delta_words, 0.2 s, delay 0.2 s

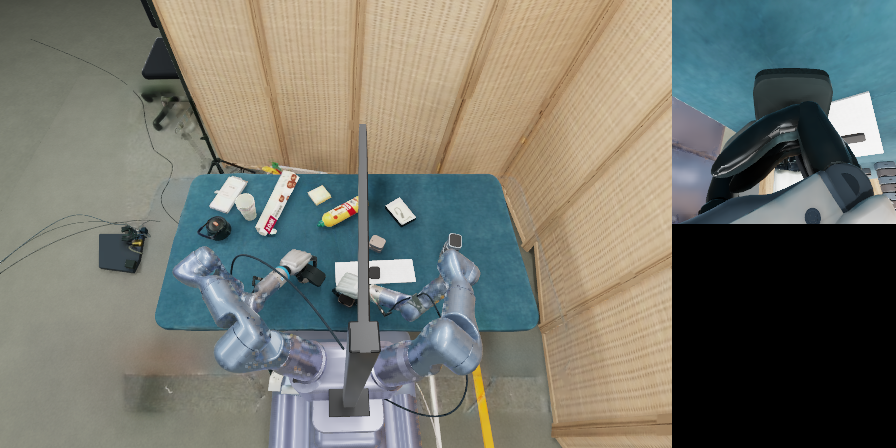R 32 1252 446, -19 91 -36, -89 0 46, 57, tips -25 92 116, -40 139 132, -35 80 77, -48 80 63, -63 77 56. L -105 1186 517, 52 81 -28, 46 0 89, 46, tips 13 96 110, 33 138 133, 34 76 83, 44 79 65, 61 78 58. Camera 1266, -1 85 53, 100 1 0

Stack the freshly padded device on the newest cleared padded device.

R right 2 up 18 near 6 cw 1 close 18t500499501i500500500 L right 0 close 17i500500500
